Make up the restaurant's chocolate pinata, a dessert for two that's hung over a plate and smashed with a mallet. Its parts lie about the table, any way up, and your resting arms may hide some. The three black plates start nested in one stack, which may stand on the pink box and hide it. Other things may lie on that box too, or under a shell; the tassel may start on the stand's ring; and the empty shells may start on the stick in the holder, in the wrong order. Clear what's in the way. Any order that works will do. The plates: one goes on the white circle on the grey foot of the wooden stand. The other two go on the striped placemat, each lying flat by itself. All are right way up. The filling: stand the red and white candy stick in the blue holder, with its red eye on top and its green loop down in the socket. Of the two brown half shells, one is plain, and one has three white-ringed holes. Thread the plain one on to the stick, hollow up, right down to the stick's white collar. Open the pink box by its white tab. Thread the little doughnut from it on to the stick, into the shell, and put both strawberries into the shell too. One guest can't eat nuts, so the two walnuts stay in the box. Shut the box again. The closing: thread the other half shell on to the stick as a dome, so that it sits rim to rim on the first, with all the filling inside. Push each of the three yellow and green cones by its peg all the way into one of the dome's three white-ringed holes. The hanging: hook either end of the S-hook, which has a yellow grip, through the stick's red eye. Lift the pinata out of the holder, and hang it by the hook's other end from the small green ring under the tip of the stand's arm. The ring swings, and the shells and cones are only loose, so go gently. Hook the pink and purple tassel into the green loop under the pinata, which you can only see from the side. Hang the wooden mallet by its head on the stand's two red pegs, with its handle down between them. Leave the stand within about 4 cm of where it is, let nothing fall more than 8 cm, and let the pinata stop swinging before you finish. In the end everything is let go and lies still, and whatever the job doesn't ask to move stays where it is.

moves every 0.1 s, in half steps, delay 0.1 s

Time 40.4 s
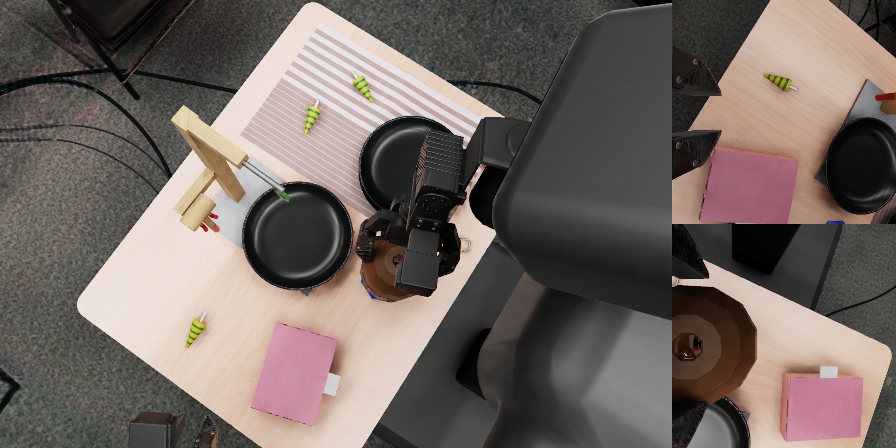C578 R524715279492594466402499521100e613663317 L449717223503590543600500492033e474587158

R507504509
R507504509
R507506509
R507506509
R505504506
R504504505
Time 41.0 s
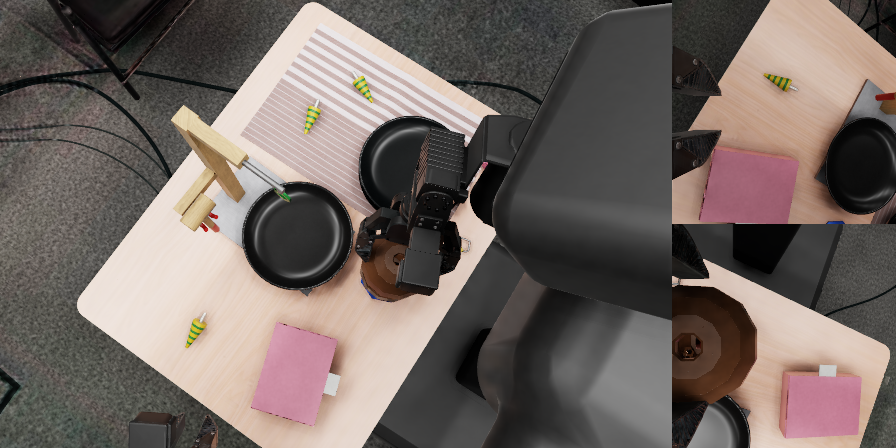C578 R524714279492594466402499521100e613663318 L449717223503590543600500492033e474587158

R504504505
R502502503
R504502505
R504502505
R502502503
hold
R502502503
R502502503
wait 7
R497494502488506501490 L515492516508508504500
R495488504477512503490 L529482533518518506500
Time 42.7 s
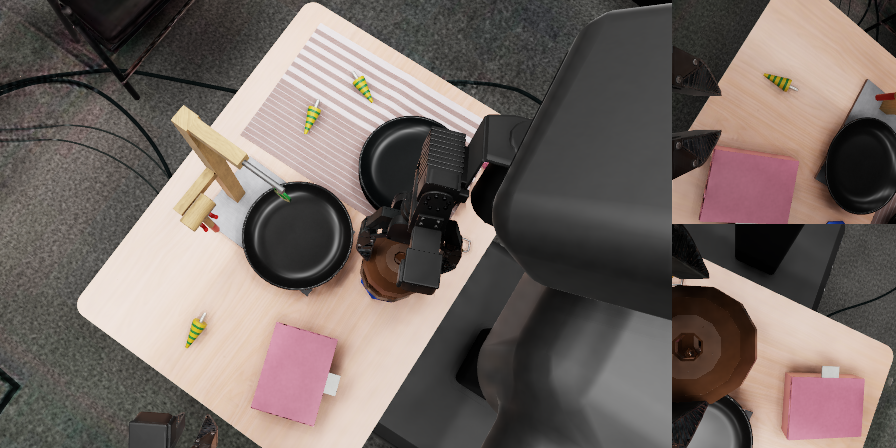C578 R524715280492593465402500522100e614662319 L449717224503590544600501491033e474587158

R491484512464518506490 L548474549527528509500
R490480513454520506490e540476525 L557468557534534514500
R490480523454524506490e542476515 L564466559535536513500
R488482524454524506490 L562468560535536513500
R492486519452524504490 L558468561535534513500
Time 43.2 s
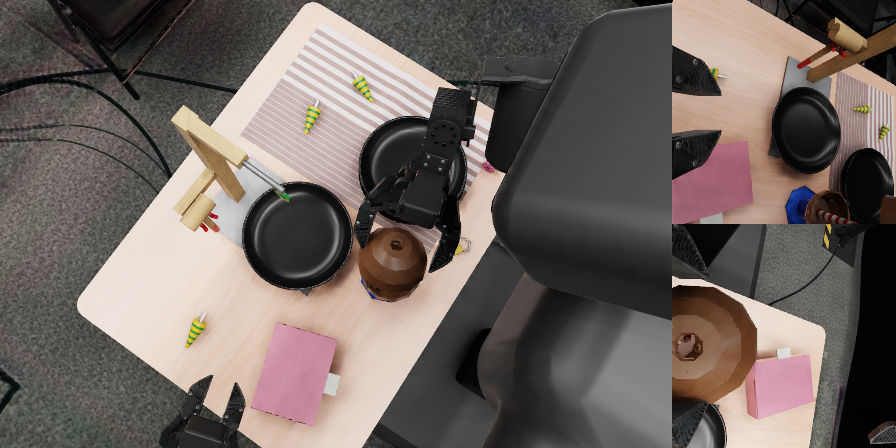C578 R521709280479573435407505536100e622658322 L461708238509575565592519466033e475589157

R489484519451526505490 L559466563535534513500
R484480512449526507490 L556464565537536514500
R484480515449526507490 L551460569540536515500
R483480514449526507490 L550462570540534515500
R484480512449526507490 L551462569540534515500
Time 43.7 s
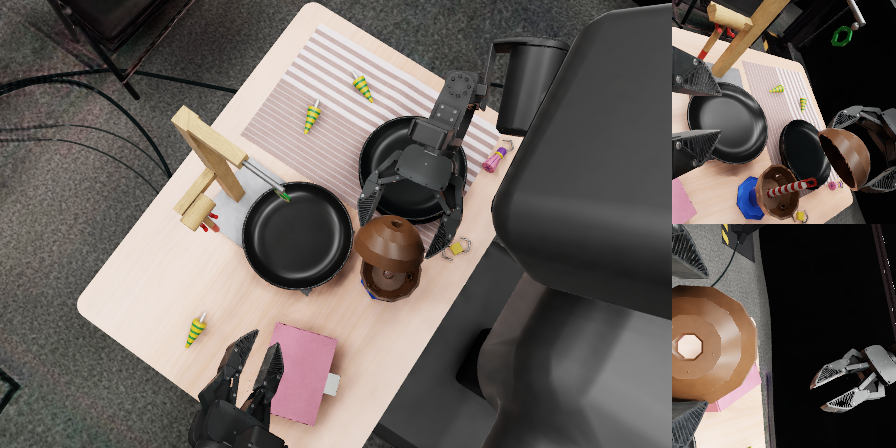C578 R519703284461538416415519548100e626657315 L477699254526553581573544448033e479603156

R483478511448526508490e492508473 L551460569540536515500
R482478509448524508490e490508480 L548458571538536516500
R485480510449522507490 L547458573538534516500
R482476506448524508490 L548458571540534515500
R482478509449524507490 L546460568537532514500
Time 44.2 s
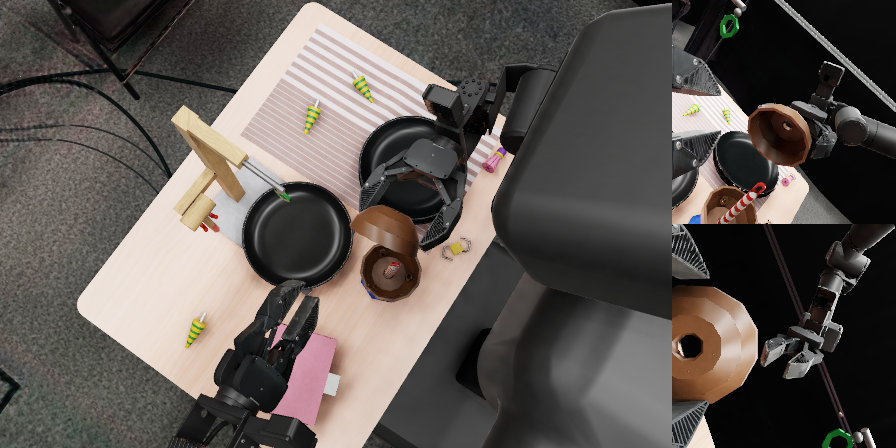C578 R516697287443496418423538552100e624659309 L492689271549530582547570447033e483626161

R483480508454522506490e486508485 L543462565534532514500
R487484505467516506490e493502508 L531472547526524510500
R496494498480508503490 L517482532517514505500
R497498500491504502490 L507492515507504502500
Re499500506 L502498506
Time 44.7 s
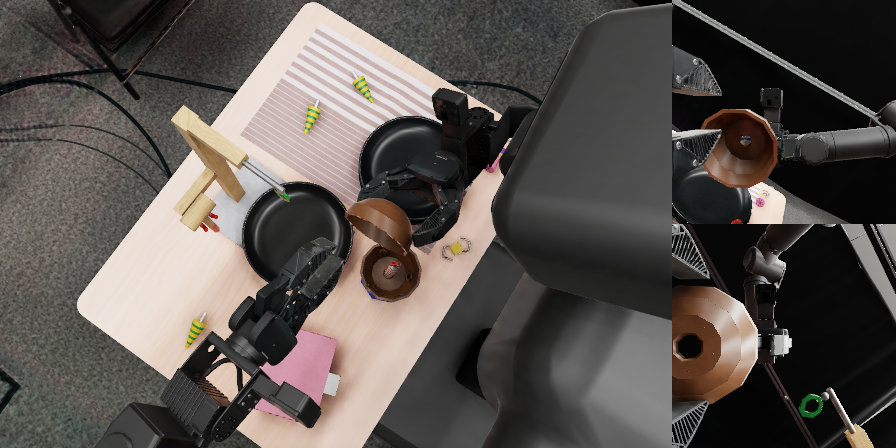C578 R514694289433471432429550549100e621660305 L501683282563517576530585456033e483640173

R496496498e499500506
hold
hold
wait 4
L519502521498502501500
L539504540
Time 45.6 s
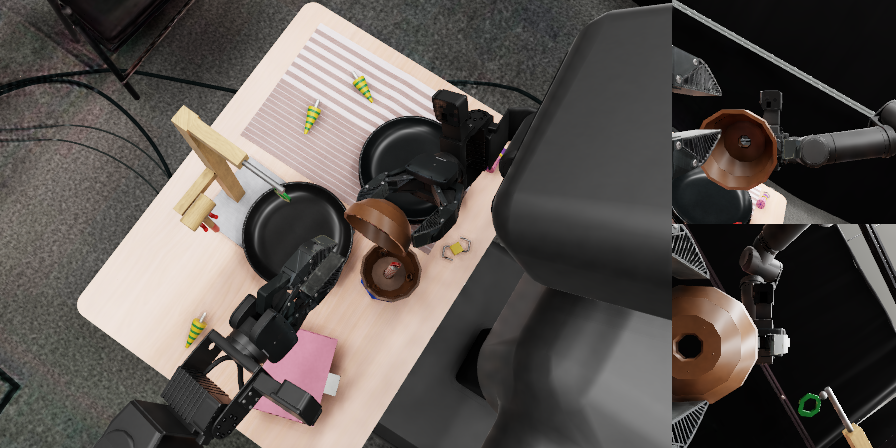C578 R513694289432470433429550549100e621660306 L501683283563517576530585456033e483641173

L546502545500502500500
L538506539
L532506531
L528504526
L519504518
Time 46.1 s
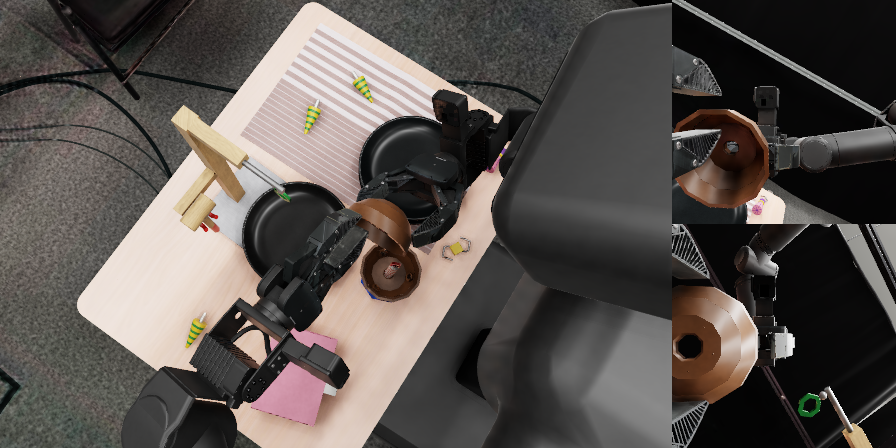C578 R513693289432470433429550549100e621660306 L510684293563518575529585455033e485645177

L513502513
L508502507
L505500503
hold
hold
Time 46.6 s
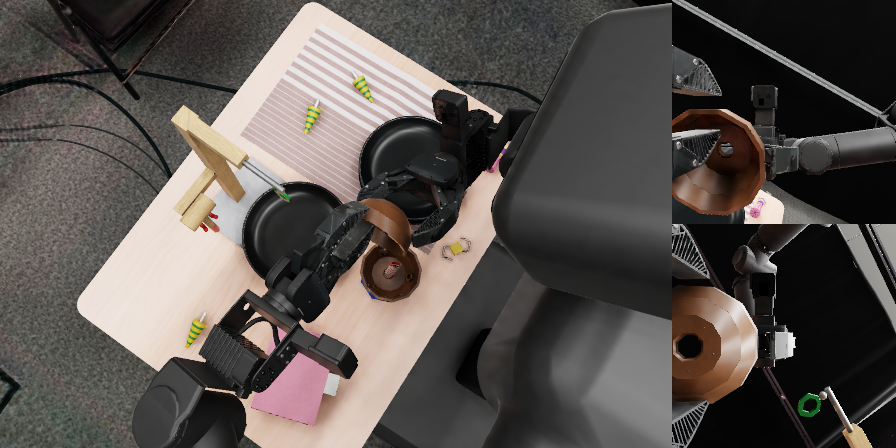C578 R513693289432470433429550549100e621660306 L512685295564518575529585455033e486647178

L503500500500500500466
L500500500500500500466
L500500500499500498476
L500500500498500501494
hold
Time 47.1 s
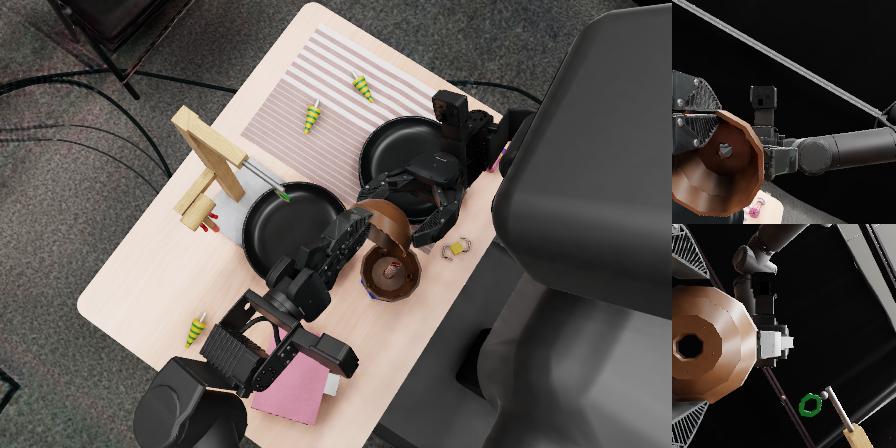C578 R514694289433470433429550549100e621660306 L512685295564518575529584455005e486647178

hold
hold
hold
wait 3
R499500498500500500514
R499500498500500500509
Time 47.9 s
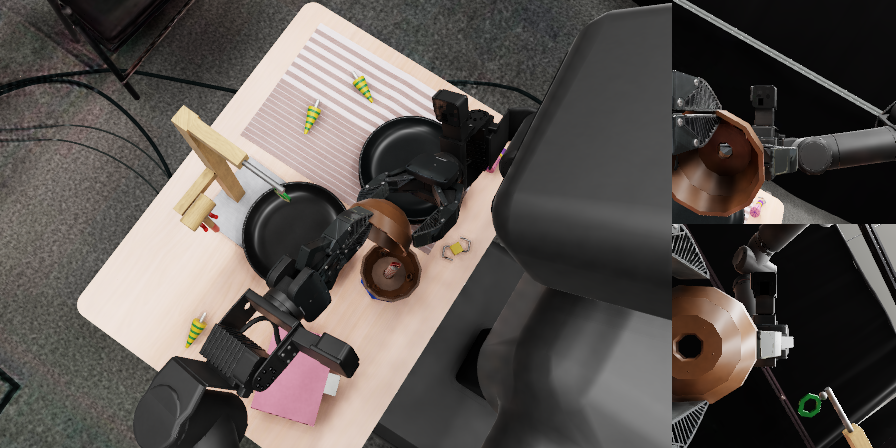C578 R514694289433470433429550549100e621660306 L512685295564518575529584455005e486647178

R499500498500500500507
hold
hold
hold
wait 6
R500500500500500500460 L486512485491490495496
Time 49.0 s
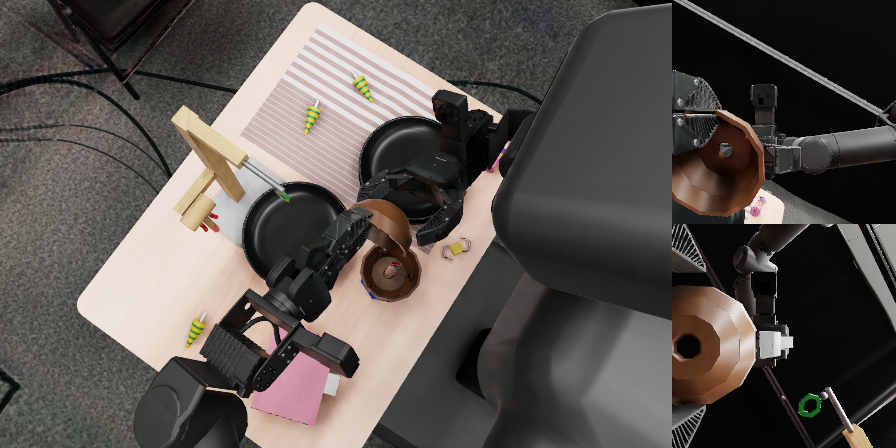C578 R513694289433470433429550549107e621660306 L512685295564519575529584455005e486646176

R500500500500500500460 L472522471483482491496
R500500500500500500460 L460538452471472489496
R500496503500500500460e507496528 L446552443463464488496
R517502515500500500460e511494537 L442560436459462486496
R538514526500496500460 L445562434459464486496
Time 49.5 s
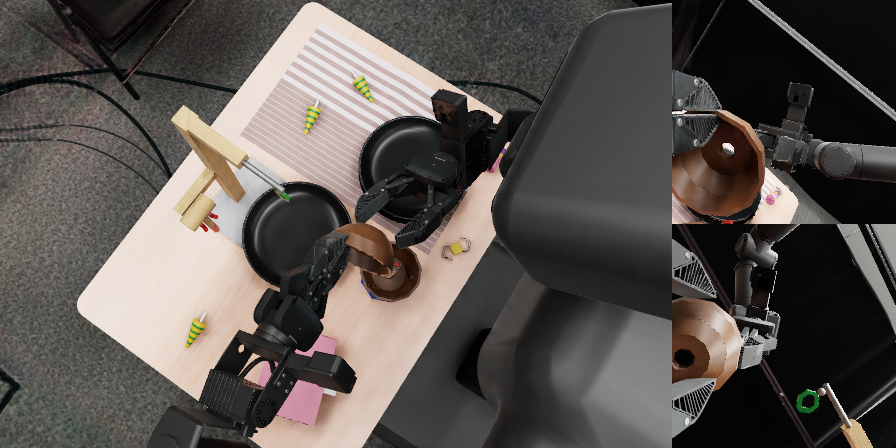C578 R513693289432469433429550550066e621660308 L502692286548530583548570447005e487636165

R551530546504496499471 L454548437462466484496
R556534558508496501483 L454548437462464484496
R538534542521486511493 L454548437463464486496
R519532518533478520500 L456548438463466486496
R505528509540472525500e444514564 L455546439463466486496
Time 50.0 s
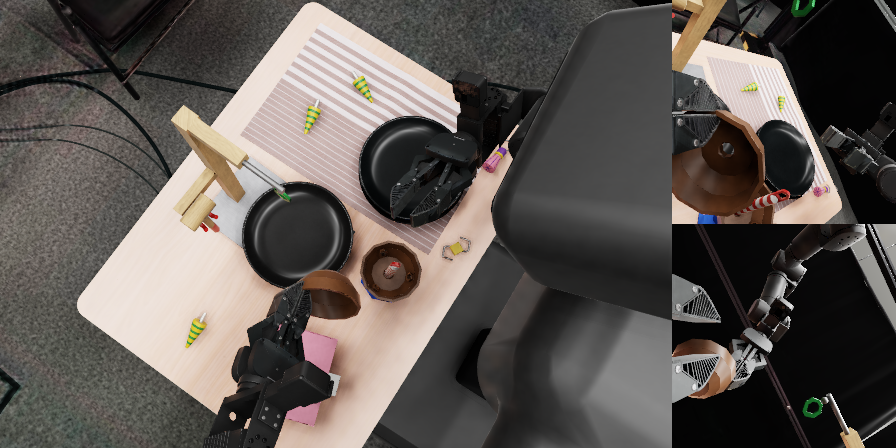C578 R524699297440472425421540547031e620660315 L487705270525553581574543449005e485618155

R502528506540470525500e442510568 L453546440463464486496
R504530505543468525500 L453546440463464486496
R502528503541470526500 L452546439463466486496
R502526506541472526500 L449544441463466486496
R500526503539472528500e449494555 L446542443463464486496
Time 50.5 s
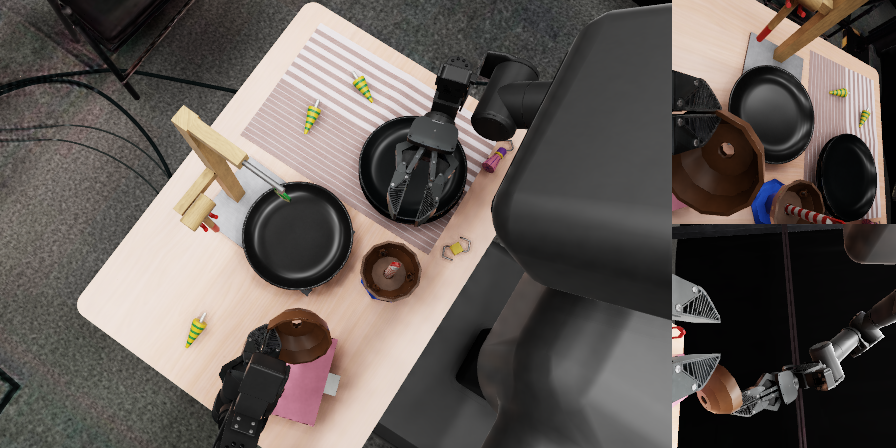C578 R526705297468492406405503531030e605663327 L474718254509576564593516467005e481608155

R498524501539470528500e450488559 L446536451467466487496
R508530507543468525500 L450536455470468488496
R505528506541470526500 L462524471479478493496
R503526508541470526500 L473512485488486497496
R502524506541470526500e475478550 L486504495496494498496
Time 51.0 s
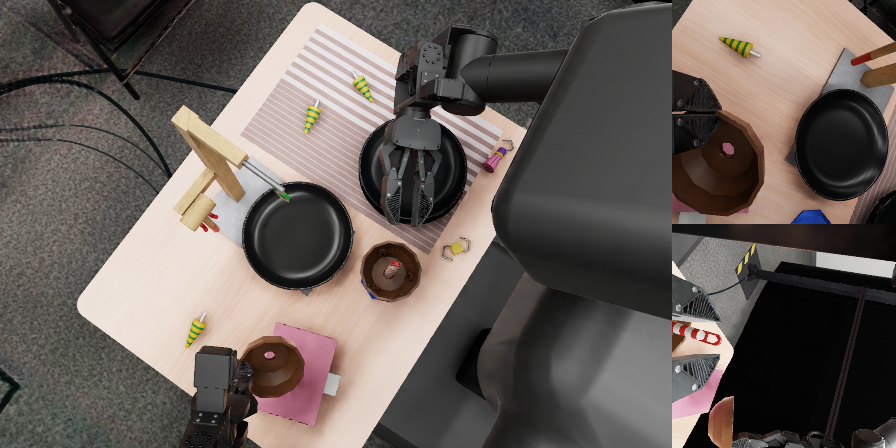C578 R527712296494521403404472500030e595661337 L463727242503590543600501491005e481611155

R501522507539472528500e482474555 L494500502
R511528511542468528500
R506524508542468528500
R502520506539470528500
R501518507539472528500e506486523
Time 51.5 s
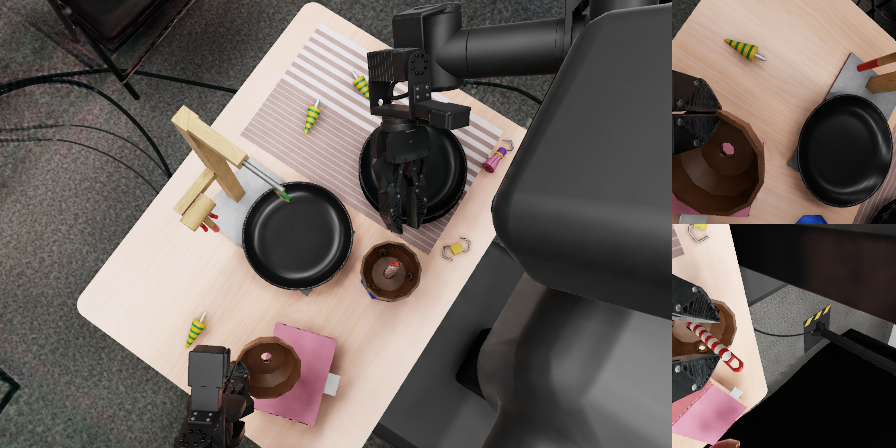C578 R528719295510555417419456461030e591658344 L462727241503590543600500493005e481612156

R501520507539472528500e509486521
R506522511541470529500
R504522505539470528500
R504520502539470528500
R502518499538470529500
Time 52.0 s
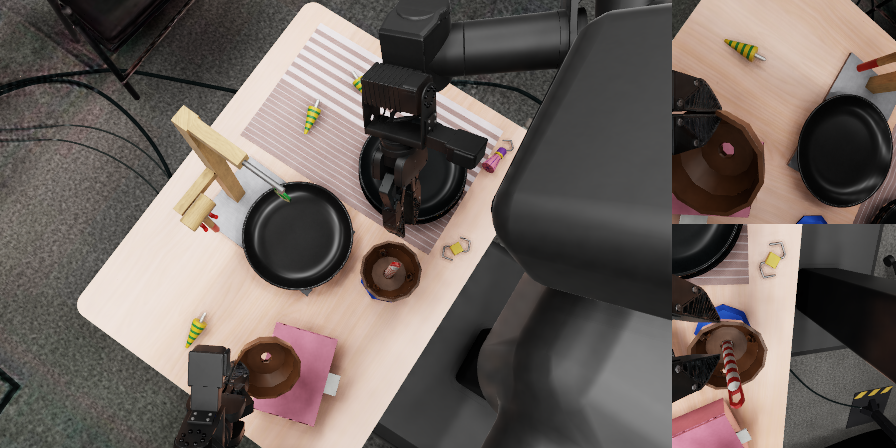C578 R528725297511584447445460426030e593657345 L461727241503590543600500492005e481612156

R500516490535470528500
R500516490534472527500e516506488
R499514488531472527500e516504488
R504510492522480518500
R506508495513488510500
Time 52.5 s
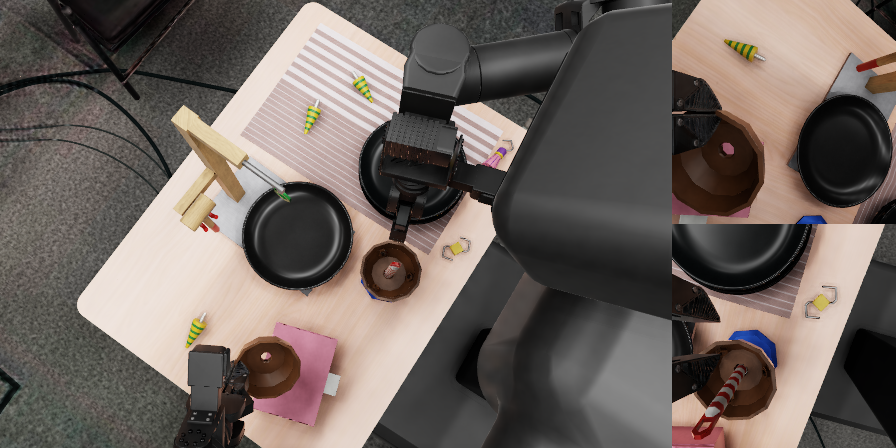C578 R528730297498597477474478406030e596659341 L461727241503590543600500492005e481612156

R505504496505494503500
R502500496
hold
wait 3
R497520492
R495542487
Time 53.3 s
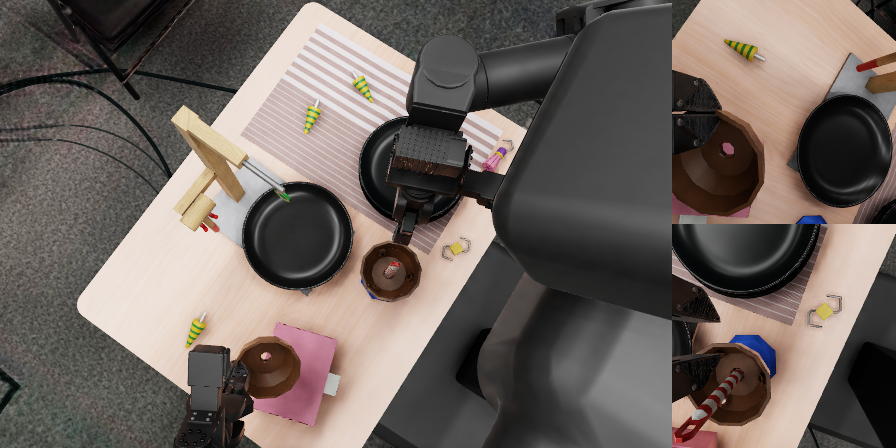C578 R528731296496598482479481404030e597660340 L461727241503590543600500492005e481612156

R496548485
R499544486
R501536489
R503528490
R501520494
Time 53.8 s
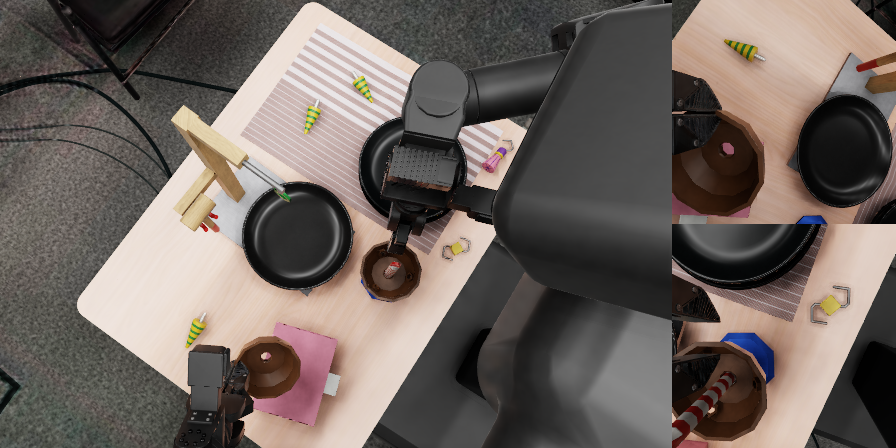C578 R527741294496598481479481404030e596661337 L461727241503590543600500492005e481612156

R501516494
R500508497
hold
hold
hold
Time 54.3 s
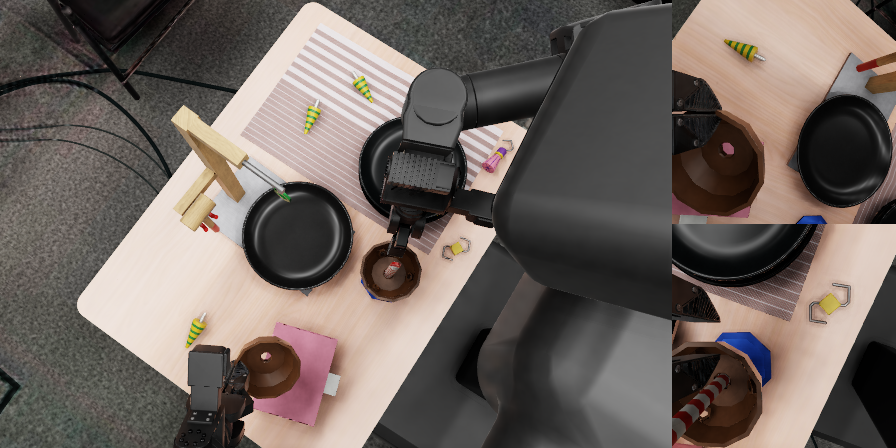C578 R528744293496598481479481404030e595662336 L461727241503590543600500492005e481612156

R499500498500500500470
R499500498500500500470
R499500498500500500479
hold
hold
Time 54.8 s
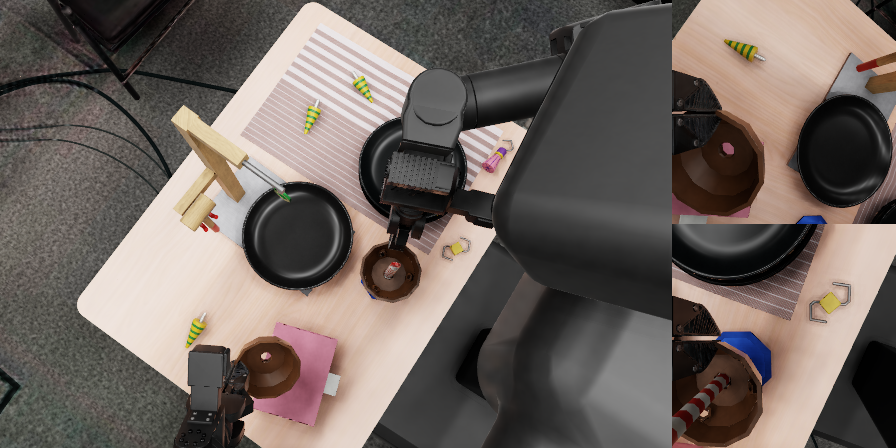C578 R527743293496598481479481404005e595662336 L461727241503590543600500492005e481612156

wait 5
R500496500
R500490500
R500474500
R499462498
R500442503
R502426506
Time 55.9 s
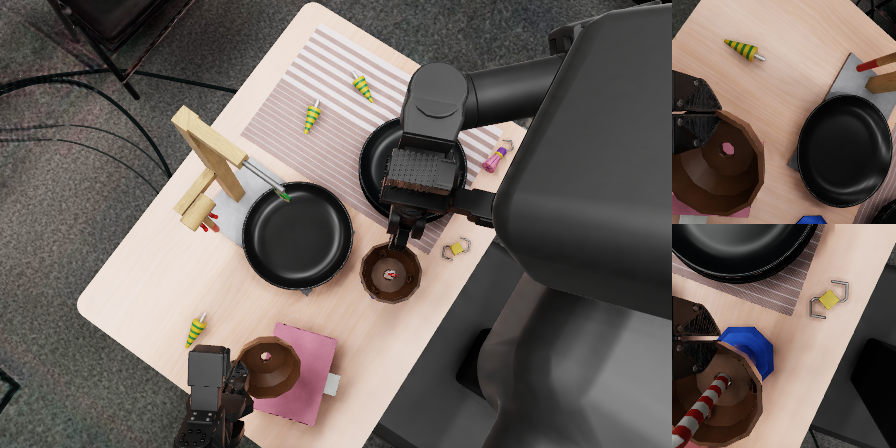C578 R527737292497598481479481404005e595662337 L461727241503590543600500492005e481612156

R503420510
R501420512
R503420510e496470556
R503420510e492464567
R505420516
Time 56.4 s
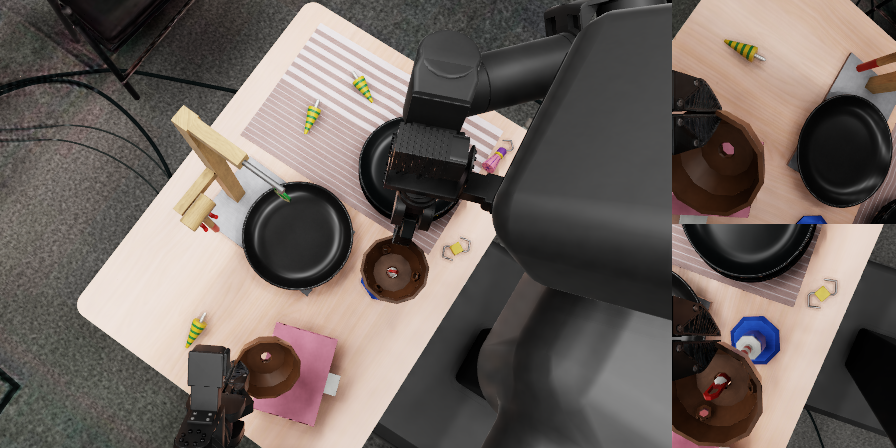C578 R527717291497598480478480405005e595659343 L461727241503590543600500492005e481612156

R503420510
R503452508e491476537
R502486509e498480530
R505502513
R505502509
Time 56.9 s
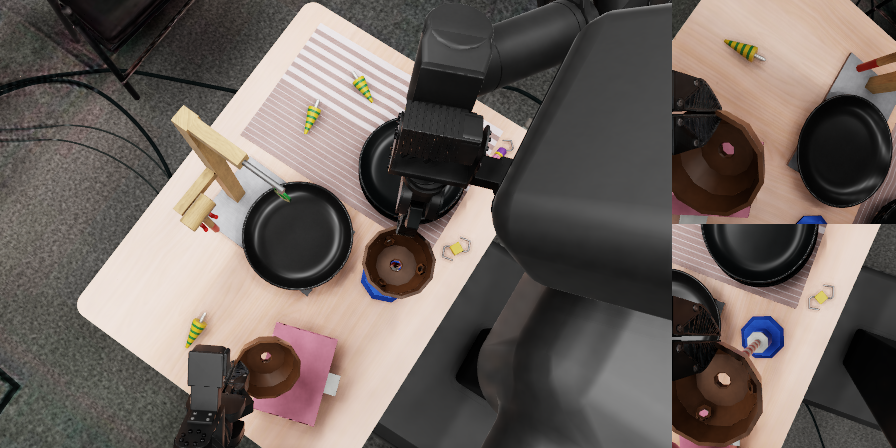C578 R527704292496598480479480404005e592654351 L461727241503590543600500492005e481612156

R506502508
R505502509
R505502509
R506502508
R506502508
R506502508
R506502508
R506502508
R504502505
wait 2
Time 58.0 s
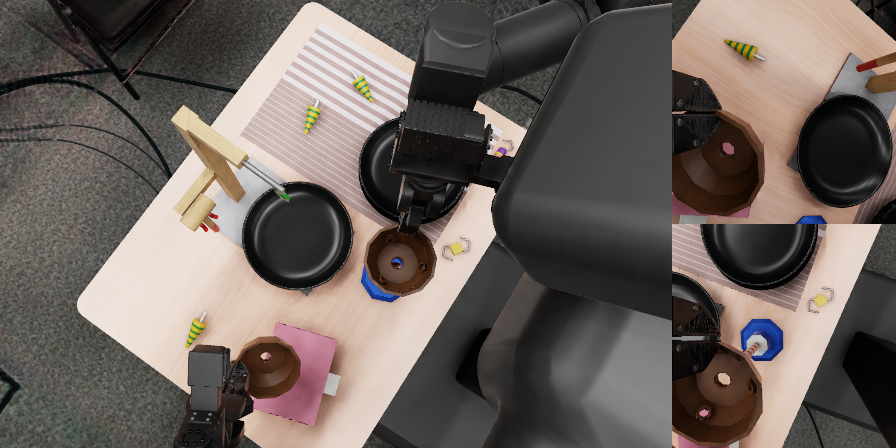C578 R527705293496598481479481404005e594652352 L461727241503590543600500492005e481612156

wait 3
R504500525497514500496 L519482511495492497496
R510498548494528502496 L537462522491484492496
R518500585493544501496e592434553 L561432546490476487496
R522500600489554499496e604414555 L571420551485470487496
R526504617492558499496 L561430552490478490496
R528504610492558499496 L540446545495484494496
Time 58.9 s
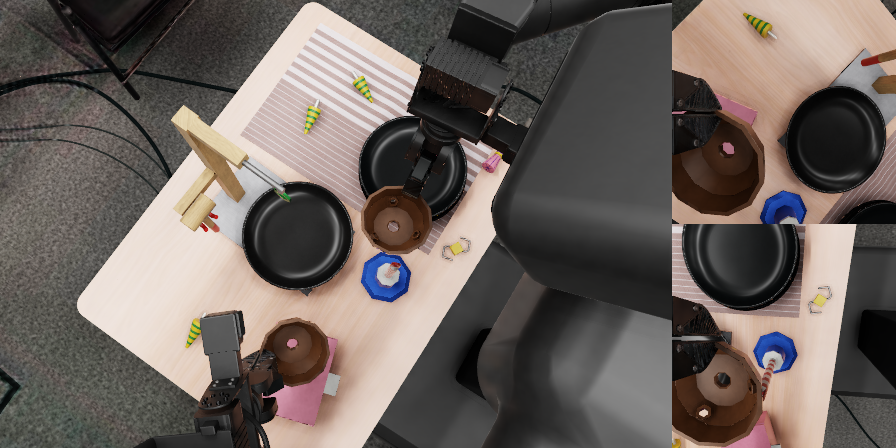C578 R530704309488596475449472419005e611640360 L475716247505595532599490514005e481618158

R531512608490556497496 L532460531493484495496
R530518601488556497496 L536462533495484494496
R531538598489556496496 L536474533495484494496e486530534
R531554592491558495496 L543486532494484492496e477516533
R534568583489558496496 L548490529491484492496
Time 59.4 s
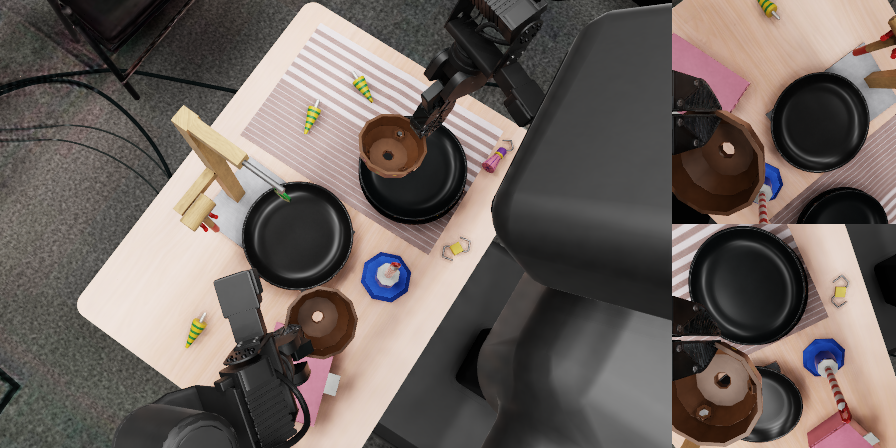C578 R534708334473593475417464458005e629618365 L485706255506596527595486530005e481633167

R530574578488556497496 L551490529491484492496
R527574573488556497496 L573494545487476487496
R517568568487556500496 L597500556485470484496
R511548547490540500496 L610502559485472481496
R508532529493526501496e506518485 L607500556484472482496e495540568
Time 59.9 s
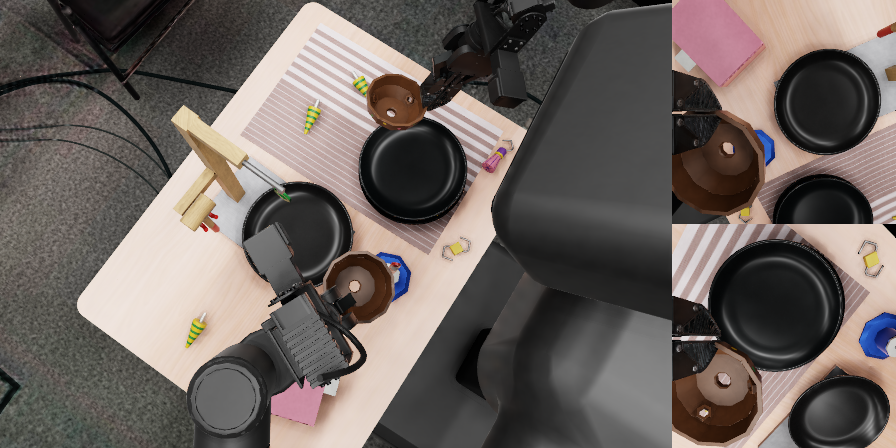C578 R539725353464591481407464502005e635619359 L502705266510598518584482552004e481643178

R500514510496512501496 L578500541490480487496e474508551
R501506502 L544498521493492495496
L519500508
L510498503
hold
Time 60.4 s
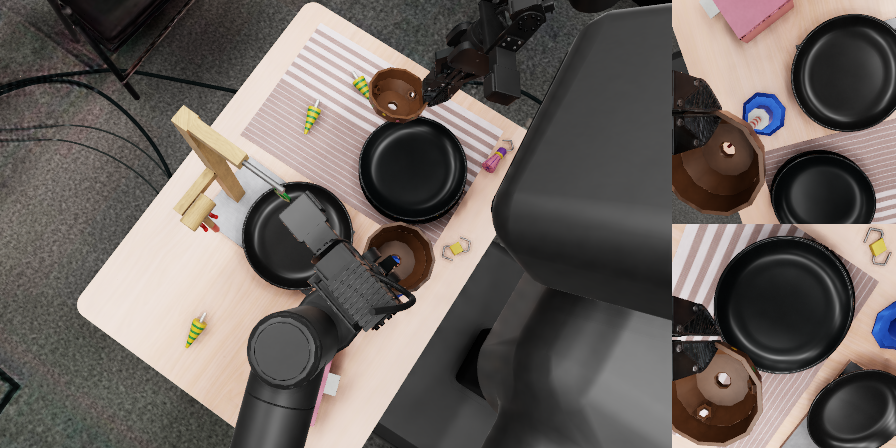C578 R540727356463591482407464510005e635621358 L515705274515598512575480563004e479648188

hold
L506506498498500497496
L508512497
L506512498498500497496e478484504
L506512498498500494496e471478508
L499514496
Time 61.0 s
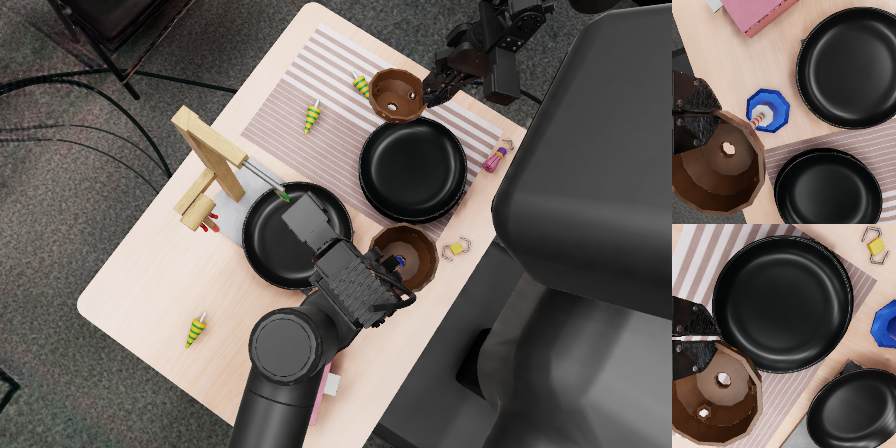C578 R540727356462591482407464511005e636621358 L517707274518598511574479564004e478647189

L499514496496500498496
L502514496e481484508
L500514500e476480508
L495512497
L498514497
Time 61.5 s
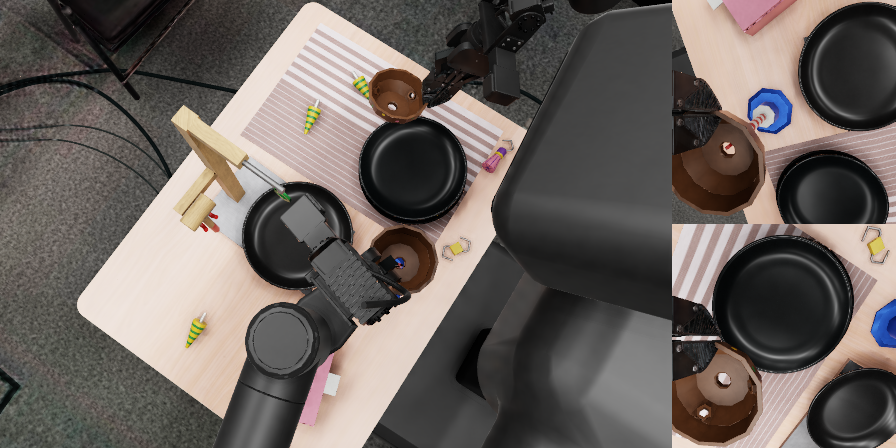C578 R540727356462591482407464511005e636621358 L517710273520597510574478564004e473643190

L500516497
L500514497e485486504
L503508498e485486504
L496502498
hold
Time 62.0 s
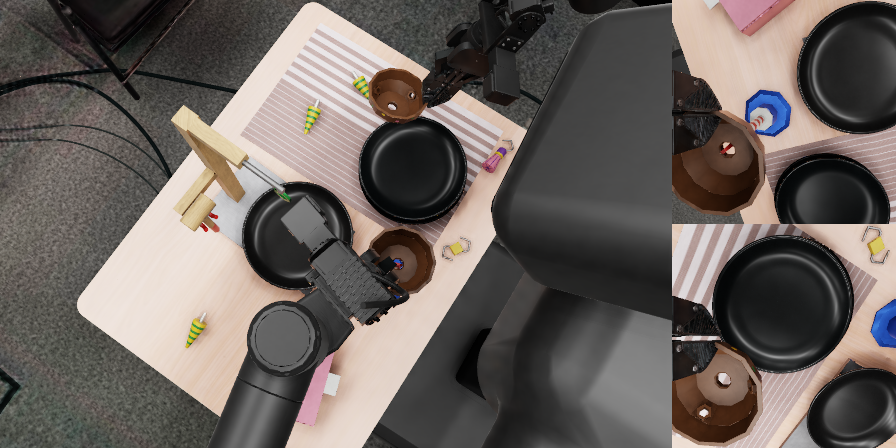C578 R540727356462591482407464511005e636621358 L517712273520598510574479564004e471642191

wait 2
L500530497
L500560497
L503576495
L506574495
L505574493
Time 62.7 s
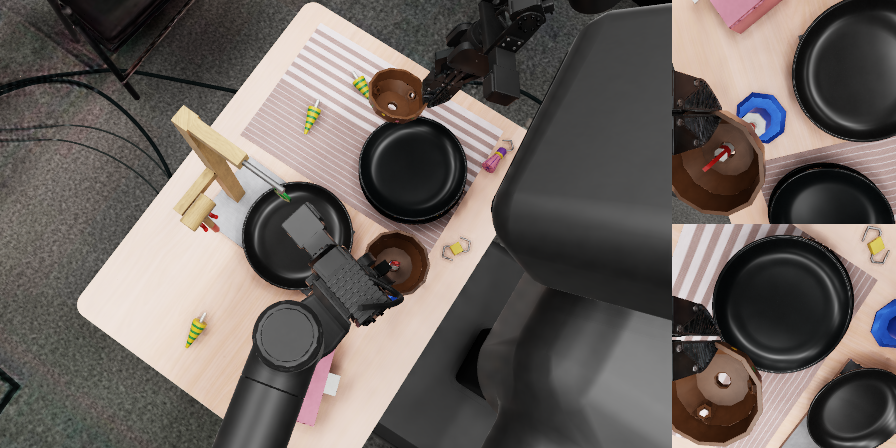C578 R540727356462591482407464511005e636621358 L516723274519598510574479564004e473644192

L505574493
L506564495
L505556496
L505544496
L503538495
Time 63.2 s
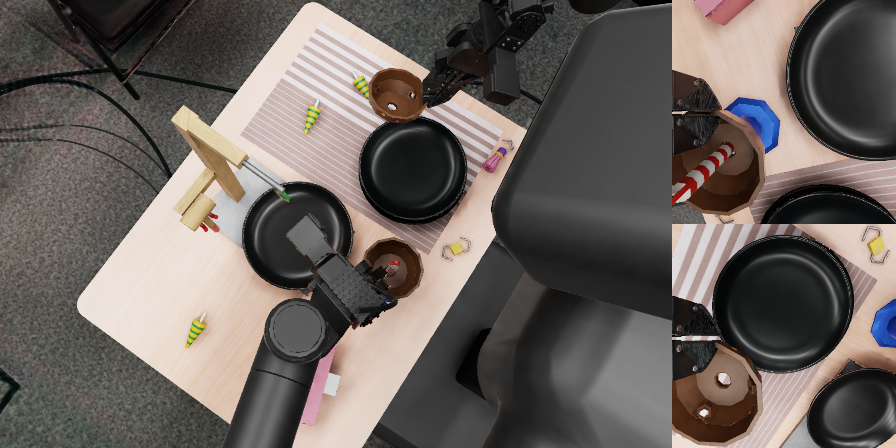C578 R540727356462591482407464511005e636621358 L516739274519598510574479564005e476648195

L505526496
L505518496
L506508498
L506504498
L506502498
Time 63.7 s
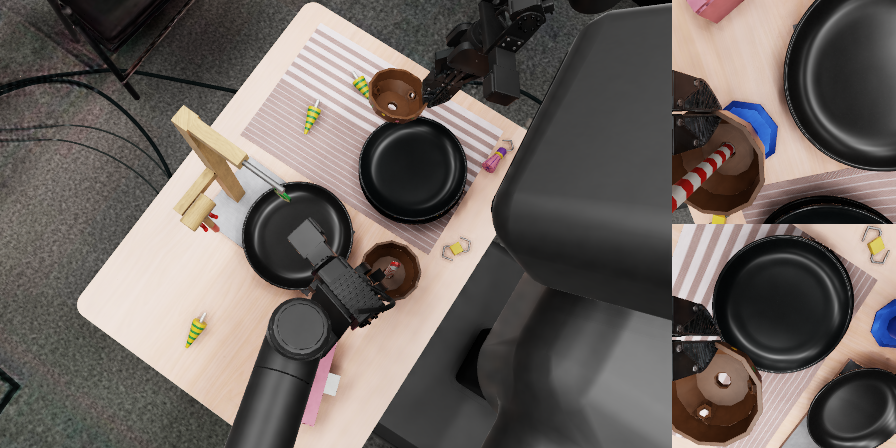C578 R540727356462591482407464511005e636621358 L517744273519598510574479564005e477649196

L505502496
L505502496
L505502496
L505502496
L503502498
L503502498
L503502498
hold
L503502498500500500514
L503502498500500500512
L502500499500500500509
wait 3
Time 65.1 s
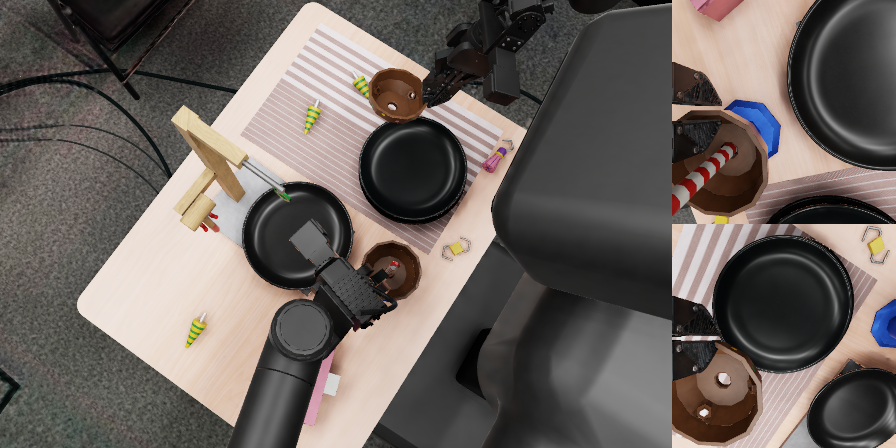C578 R540727356462591482407464511005e636621358 L517744273520598510574479564014e477649195

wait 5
L494486499500500500513
L493474498500500500513
L488450497500500500510
L486432495
L481434489502506509500
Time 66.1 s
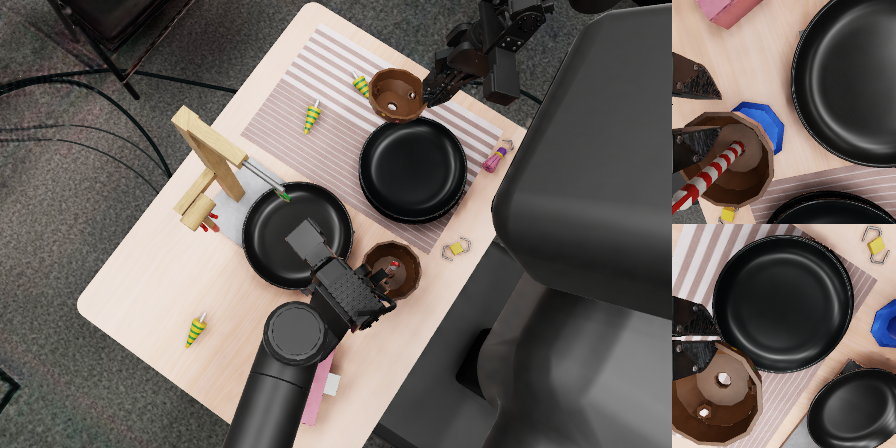C578 R540727356462591482407464511005e636621358 L516737272520598509574479565027e476647193

L480446478502514519500
L487482464502522532500
L494514457502530542500
L508528445498532542500
L510528444496532541500
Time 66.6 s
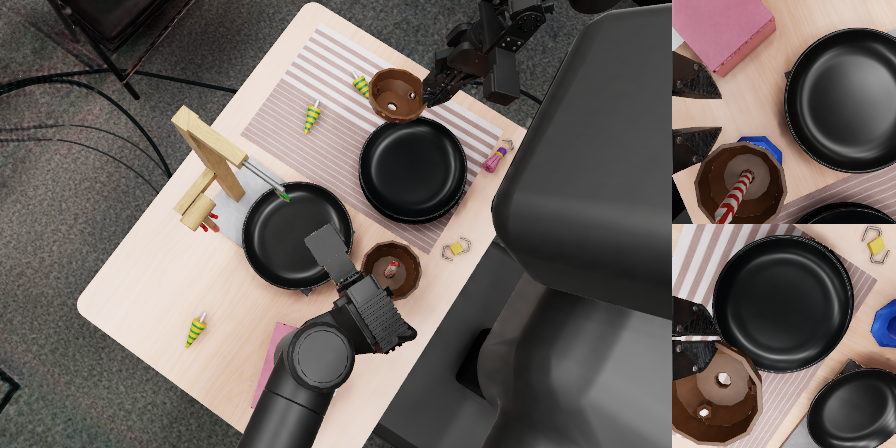C578 R540727356462591482407464511005e636621358 L509731264493599509586502550027e475645189

L512528447498532540500
L511530446498532540500
L510530444496532541500
L507532444496530541500
L508532443498530542500
